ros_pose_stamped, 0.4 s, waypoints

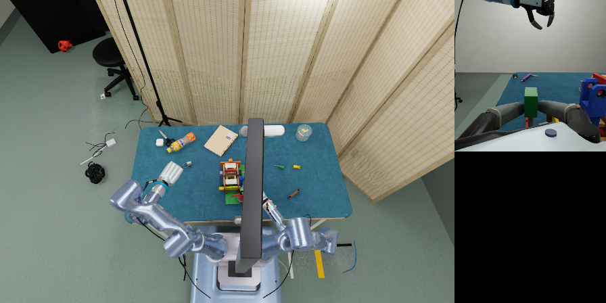R 306 -26 148, -2 100 0, 100 2 1, 13, tips -6 78 131, -4 116 138, -12 86 85, -30 86 81, -49 91 78. L 352 317 270, 33 5 -94, 82 -51 26, 19, tips -8 73 133, -6 117 140, 5 86 85, 23 87 81, 41 93 78. Camera -154 43 1403, 49 1 -87, -1 -100 -1
right_pose: {position: {x: 0.3061, y: -0.0262, z: 0.1479}, orientation: {x: -0.493, y: -0.505, z: -0.499, w: 0.503}}
right_gripper: {position: 0.0131}
right_thumb: {thumb_x: -0.0060, thumb_y: 0.0778, thumb_z: 0.1312}
right_index: {index_x: -0.0040, index_y: 0.1161, index_z: 0.1382}
right_middle: {middle_x: -0.0122, middle_y: 0.0858, middle_z: 0.0853}
right_ring: {ring_x: -0.0300, ring_y: 0.0856, ring_z: 0.0806}
right_little: {little_x: -0.0492, little_y: 0.0908, little_z: 0.0780}
left_pose: {position: {x: 0.3521, y: 0.3167, z: 0.2703}, orientation: {x: 0.855, y: 0.492, z: 0.155, w: 0.061}}
left_gripper: {position: 0.0187}
left_thumb: {thumb_x: -0.0079, thumb_y: 0.0730, thumb_z: 0.1334}
left_index: {index_x: -0.0059, index_y: 0.1174, index_z: 0.1402}
left_middle: {middle_x: 0.0046, middle_y: 0.0857, middle_z: 0.0853}
left_ring: {ring_x: 0.0226, ring_y: 0.0869, ring_z: 0.0811}
left_little: {little_x: 0.0411, little_y: 0.0934, little_z: 0.0784}

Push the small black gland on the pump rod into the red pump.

right_pose: {position: {x: 0.3049, y: -0.0260, z: 0.1470}, orientation: {x: -0.494, y: -0.508, z: -0.497, w: 0.501}}
right_gripper: {position: 0.0252}
right_thumb: {thumb_x: -0.0060, thumb_y: 0.0755, thumb_z: 0.1320}
right_index: {index_x: -0.0041, index_y: 0.1181, index_z: 0.1390}
right_ring: {ring_x: -0.0301, ring_y: 0.0855, ring_z: 0.0808}
right_little: {little_x: -0.0491, little_y: 0.0908, little_z: 0.0779}
left_pose: {position: {x: 0.3523, y: 0.3168, z: 0.2704}, orientation: {x: 0.855, y: 0.491, z: 0.156, w: 0.061}}
left_gripper: {position: 0.0247}
left_index: {index_x: -0.0059, index_y: 0.1166, index_z: 0.1399}
left_middle: {middle_x: 0.0047, middle_y: 0.0857, middle_z: 0.0855}
